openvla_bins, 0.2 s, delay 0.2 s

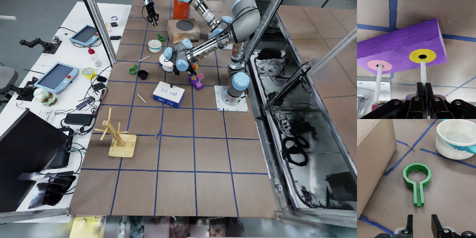R -240 -972 1571, 30 89 34, -88 39 -26, 27. L 134 -378 1259, 66 24 71, -17 -88 45, 7. Camera 1014, 5 -47 -88

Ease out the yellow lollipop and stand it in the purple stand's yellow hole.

128 128 128 128 128 128 76 128 129 130 128 128 128 0
